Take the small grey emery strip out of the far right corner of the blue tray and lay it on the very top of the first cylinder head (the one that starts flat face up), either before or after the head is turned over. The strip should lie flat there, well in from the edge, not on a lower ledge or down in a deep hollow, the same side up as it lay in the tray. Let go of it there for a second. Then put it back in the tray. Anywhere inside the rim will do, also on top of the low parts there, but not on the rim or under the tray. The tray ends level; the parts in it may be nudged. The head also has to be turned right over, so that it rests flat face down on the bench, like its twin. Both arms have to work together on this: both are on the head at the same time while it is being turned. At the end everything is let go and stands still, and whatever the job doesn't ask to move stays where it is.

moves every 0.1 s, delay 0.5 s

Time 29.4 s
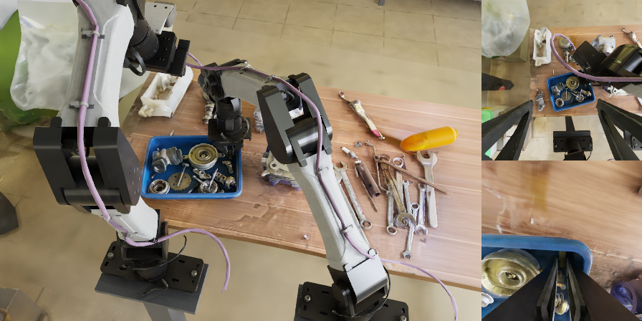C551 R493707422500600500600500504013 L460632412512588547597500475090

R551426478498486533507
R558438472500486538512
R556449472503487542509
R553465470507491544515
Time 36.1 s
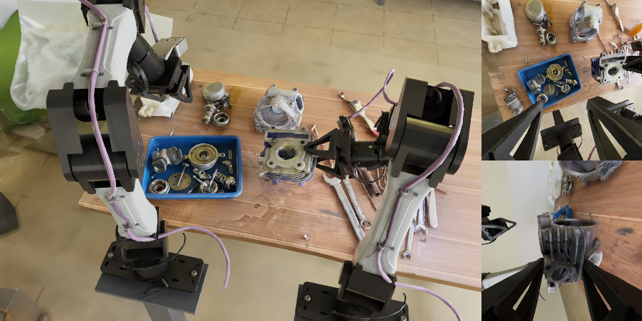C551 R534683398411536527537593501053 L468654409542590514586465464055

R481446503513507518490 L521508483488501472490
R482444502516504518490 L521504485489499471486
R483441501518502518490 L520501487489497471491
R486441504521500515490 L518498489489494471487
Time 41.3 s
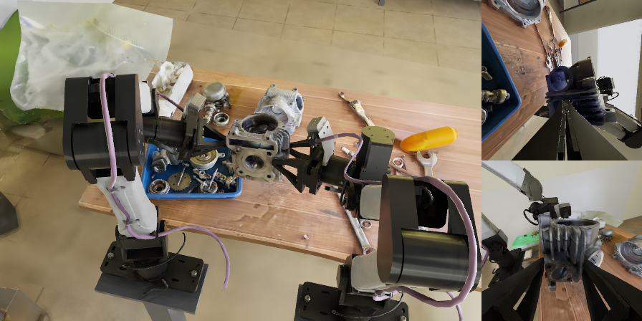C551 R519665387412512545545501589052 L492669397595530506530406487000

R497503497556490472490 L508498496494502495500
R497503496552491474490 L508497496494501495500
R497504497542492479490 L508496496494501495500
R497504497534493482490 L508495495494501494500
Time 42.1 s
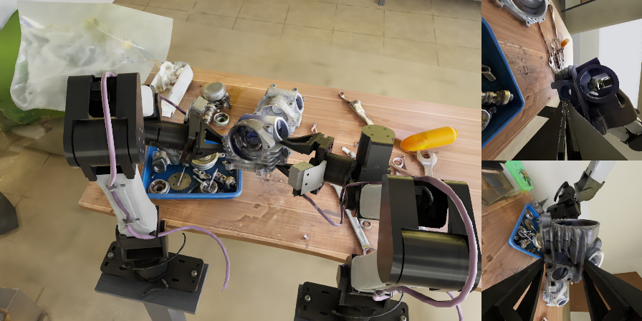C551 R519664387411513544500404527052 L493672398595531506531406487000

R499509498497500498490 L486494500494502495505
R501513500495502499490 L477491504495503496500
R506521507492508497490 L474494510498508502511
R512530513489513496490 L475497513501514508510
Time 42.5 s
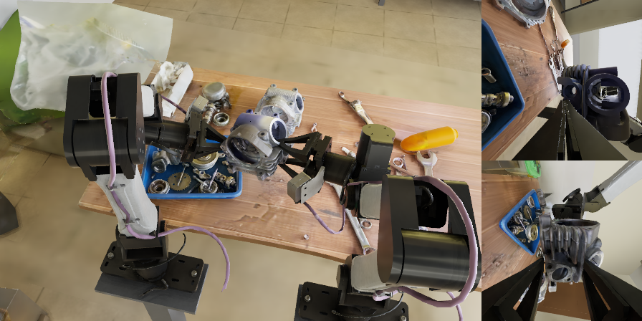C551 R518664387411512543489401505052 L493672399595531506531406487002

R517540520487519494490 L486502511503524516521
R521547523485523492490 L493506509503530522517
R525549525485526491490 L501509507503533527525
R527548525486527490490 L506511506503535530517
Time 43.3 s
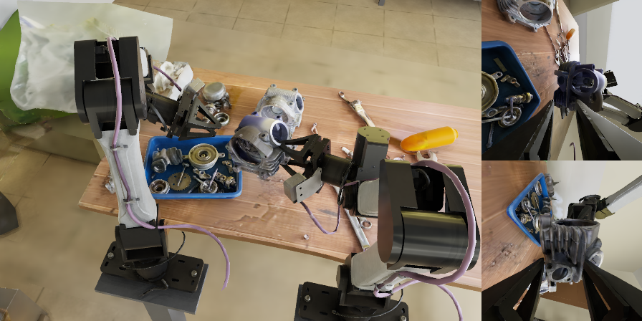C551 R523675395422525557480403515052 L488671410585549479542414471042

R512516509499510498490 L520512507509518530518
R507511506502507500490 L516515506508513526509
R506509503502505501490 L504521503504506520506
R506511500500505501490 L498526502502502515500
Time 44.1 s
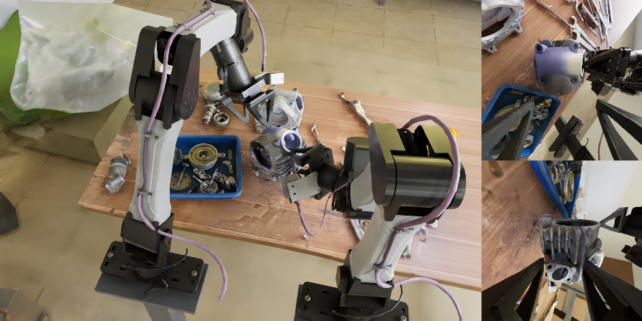C551 R529691403439539569475408530052 L510673414535586463550449430088

R506509494496504501490 L495507508502499503500
R506509494496504500490 L494507507502499503500
R505509494496504500490 L493506506501500503500
R504509494497503500490 L493506505501500504500
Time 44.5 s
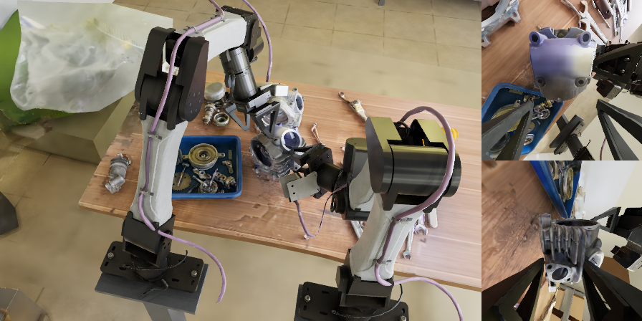C551 R529691404440538570475408529052 L509679412530587462553452431089

R504508495496503500490 L494505504501500503500
R503508496496502500490 L496505503
R502508497496502500490 L497504502
R502508497496501500490 L499503501
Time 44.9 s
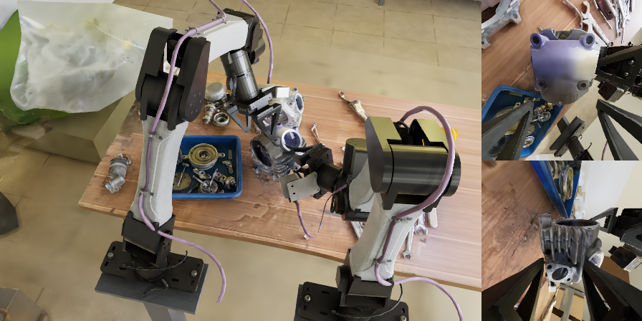C551 R530691403440538571475407529052 L510679413530588464554453430089

R502508497497501500490 L499502501
R501508497497501499490
R501507497497501499490
R502507498496501499490
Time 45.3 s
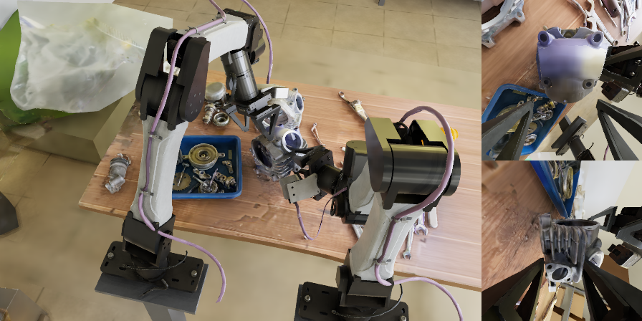C551 R530691403441537571476407529052 L509680413528589465554455429089

R502507498496501499490
R501507498497501499490
R501507498497501499490
R502507498497501499490
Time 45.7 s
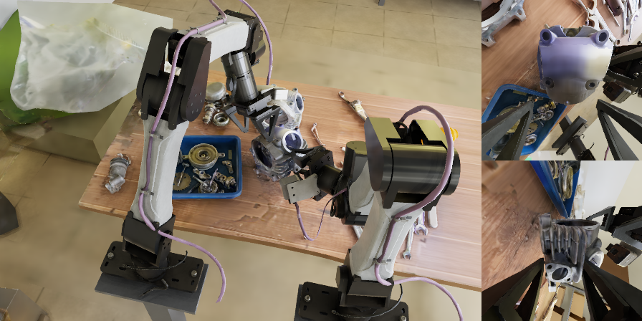C551 R530691403441537571476407529052 L509681414528589464555455429089

R501507498497501500490
R501506497497501500490
R501506497497501500490
R501506497497500500490
R501506497497500500490
R501506497497500500490
R501506497497500500490
R501506498497500500490
R501506498497500500490
R500505497497500500490
R500505497
R500505498
R500505498
R500505497 L503501498
R500505498 L505502497499500499500
R500505498 L509507495498500498500
R500505498 L513511492498500497500
R500505498 L513517490498500497500
R500504498 L513523487497500498500
R500504498 L512521488
R500504498 L511519491
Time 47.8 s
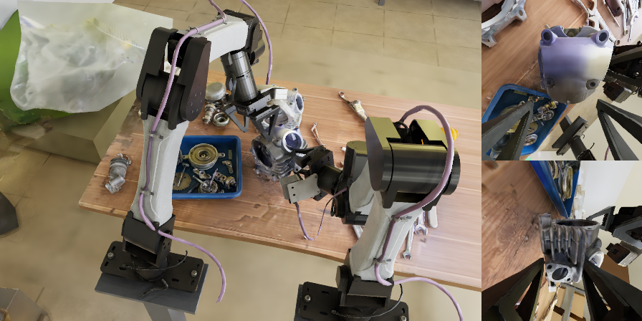C551 R530691403441537571477407529052 L509681414529589465554454429089

R500503498 L508513494
R500503498 L506509495
R500503498 L505506495
R500503498 L504506494
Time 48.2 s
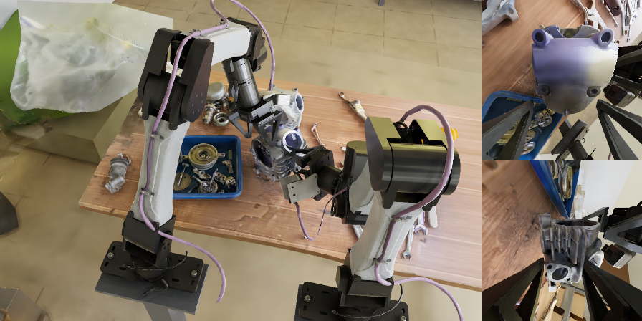C551 R530691403441537571477407529052 L512686411530588463553452430089

R500503498 L503506493
R500503498 L502504494
R500503498 L501502497
R500503498
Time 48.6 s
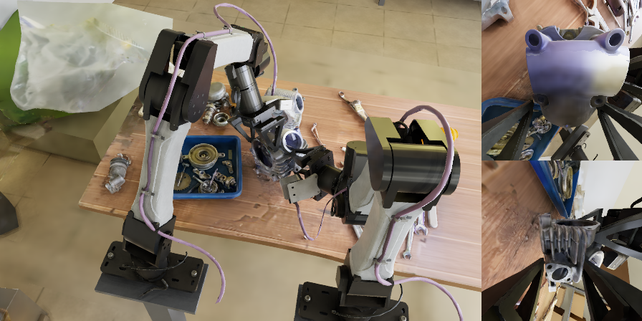C551 R530691403441537571477407529052 L513687411531588464552453429089

R501503498
R501503499
R501503499
R500503499
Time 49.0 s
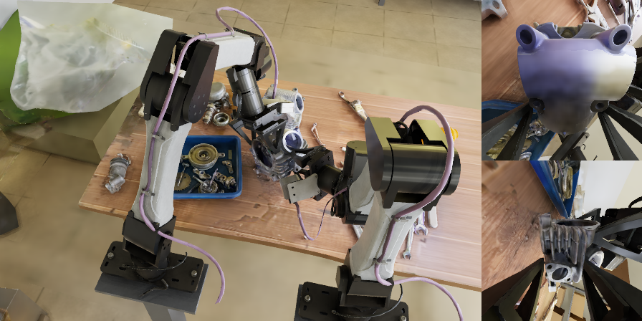C551 R530691403441537571476407529052 L513688410531588463553452430089

R500503499
R500503499 L500500500500500501460
R501503499 L500500500500500501460
R501503499 L500500500500500501460
R501503499 L500500500501500501460
R500503499 L500500500501500501460
R500502499
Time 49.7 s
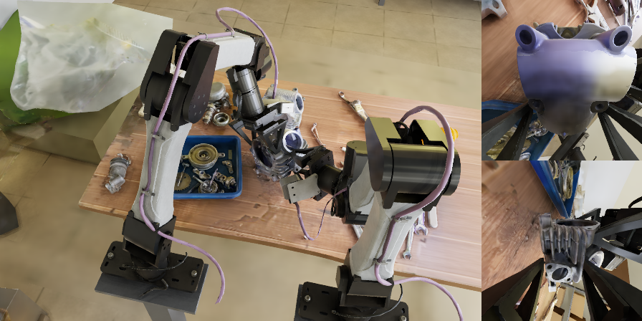C551 R530691403441537571476407529052 L513688410531587463553451431082

R500503499
R501503499
R501502499
R501503499
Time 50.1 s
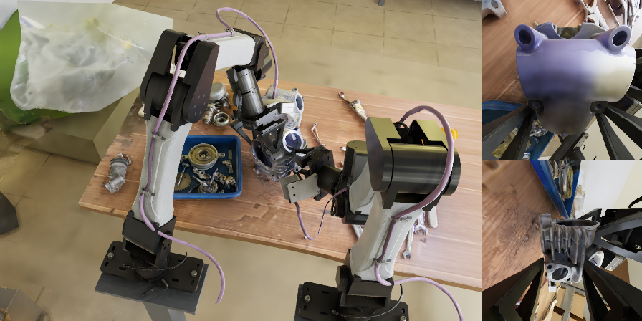C551 R530691403441537571476407529052 L513688410531587463553452430082

R500503499
R500502499
R500502499
R500502499
R500502499
R501502499
R501502499
R501502499
R500502499499501500527
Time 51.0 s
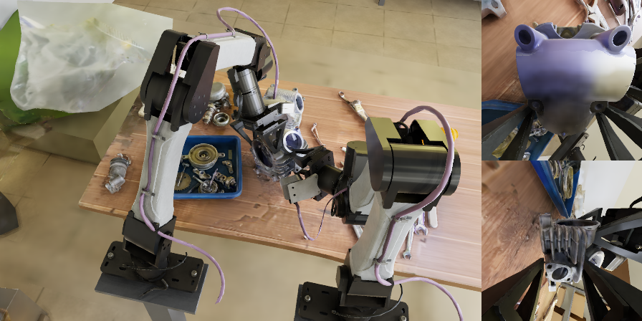C551 R530691403441538571476407529052 L514688410530588463553452430082

R500502499499501500527
R501501500499501500524
R497490505504498502500
R496489505504498502500
R496489505504498502500
R496489505504498503500
R498488503504498503500 L499501499
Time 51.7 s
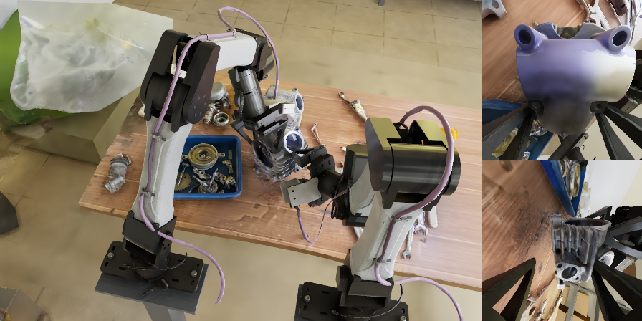C551 R531695401444542571475409534078 L514688410529588464554453430082

R500486501504498503500 L500502499
R503483495504498503500 L500503499
R506480490504498503500 L500505500
R510474487505498504500 L500505500
R510470487505497504500 L501505500
R505464489505496504500 L502505499500498500490
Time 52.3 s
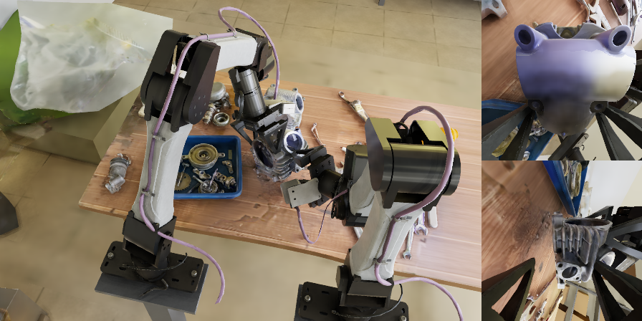C551 R531695401444542571474409534078 L514688410529589464554454430082

R497450498511493504500 L503505498501498502490
R493437505515492504500 L505506496504498505490
R493432510515492505500 L506506496507497508490
R500431513516495504500 L508508494510497511490
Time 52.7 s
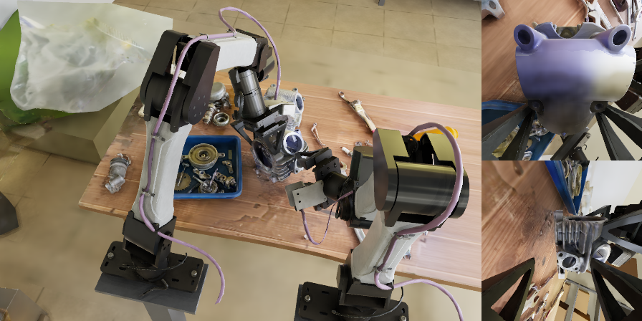C551 R537695394448549570475413543079 L514688409529589464552454428082

R506433513516497504500 L509508493512497512490
R518441512516502504500 L509509492513497513490
R527445512516506503500 L509509492514496513490
R535447514517508502500 L509509493513495513490
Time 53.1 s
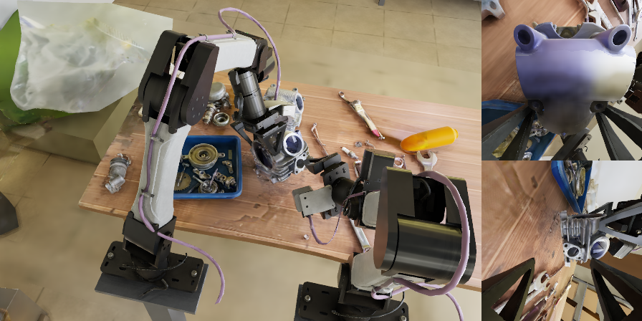C551 R538689391448551569475414545079 L514689408527591468553458426082

R538445516519509500500 L508509493512495512490
R540444518521509499500 L507509495510495510490
R541443518522509497500 L506508496509494508490
R537442519522507496500 L505507498507494506490
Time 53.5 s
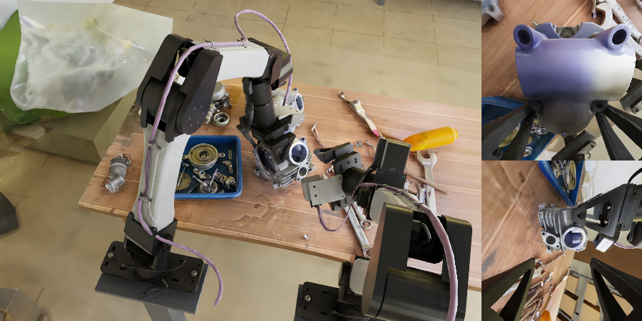C551 R545682391455552572481415549079 L517690405515597482556477420081

R533441520522506495500 L504506499505494504490
R520444521522500494500 L503505501503494502514
R510448520522497494500 L503504501501495501510
R504451520521495494500 L503504501500495500509
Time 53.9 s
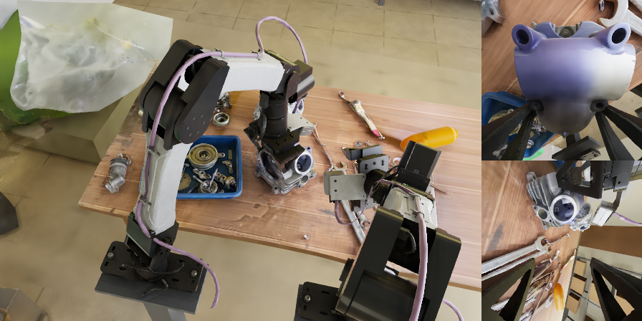C551 R560681390469554578492417555079 L519692403503600495557494418081

R503451520521494494500 L504501503501496499500
R503451520521494494500 L503501503501496499500
R503451520522495494500 L503501503
R502454519521495494500 L502495502
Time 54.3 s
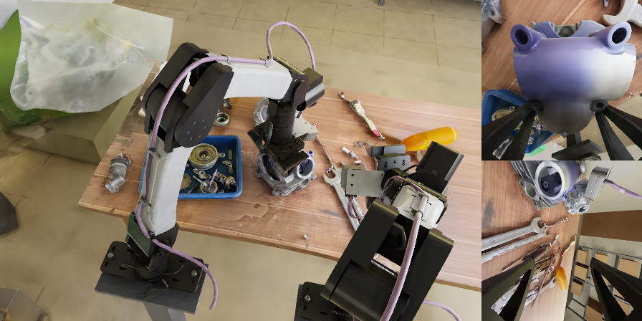C551 R567678390477554581497416555079 L519693401499600499558500418088

R501461516518495495500 L501488501
R501470513515496496500 L501472502
R502478510511497496500 L501458502
R502485507508498496500 L497446503
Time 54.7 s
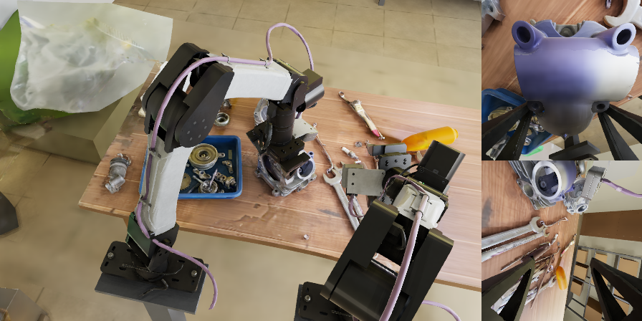C551 R568676391477552582497415552079 L520693402500600499560500420089

R503490505506499496500 L490439501
R503493504504500497500 L478440501
R503496503503501498500 L469442502
R502499501 L469455501
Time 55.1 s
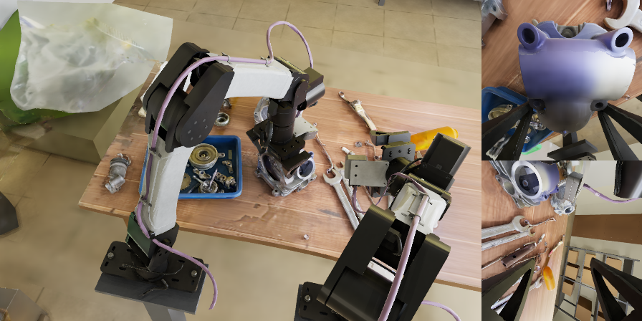C551 R567668394475542587494410542079 L521688403500600499561500421089

L474466499
R500503499 L484477497500504501500
R500504499 L491482497501504500500
R500504499 L495483499502503499500
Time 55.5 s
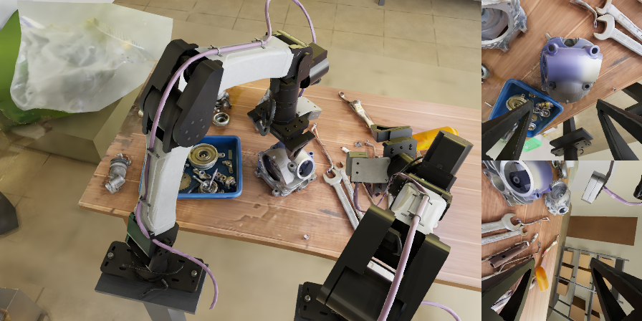C551 R568666395475539589491408538079 L518676405500600500563499422089

R500504499 L496483500502503498500
R500504499 L497483501503502498500
R500504499 L497483501503502498500
R500504499 L498486501503501498500
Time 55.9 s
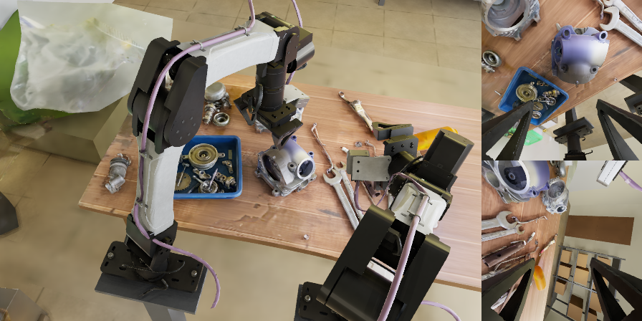C551 R568665395475538589491407537079 L512671405498600497563499422089

R500503499 L498490500
R500502499 L498495500
hold
hold
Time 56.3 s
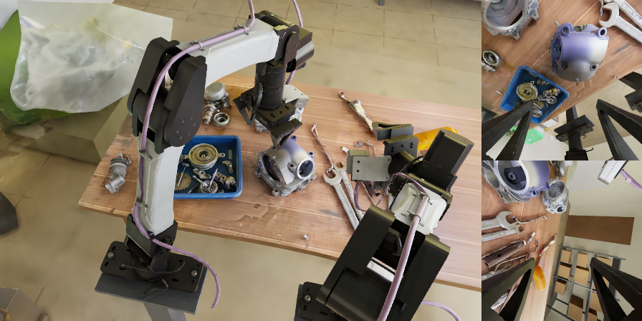C551 R568665395475538589491407537079 L512670405498600497561499421089

hold
hold
hold
hold
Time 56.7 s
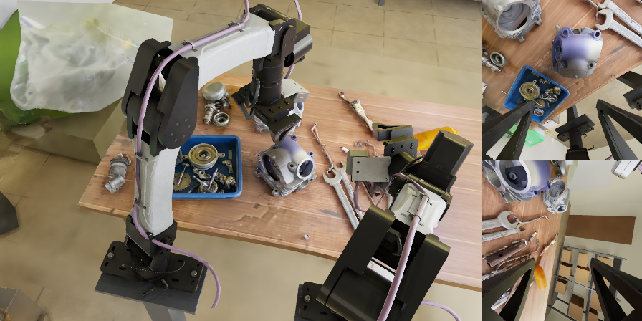C551 R568666395476538589491408537079 L512667404500600499561499421089

hold
hold
hold
hold
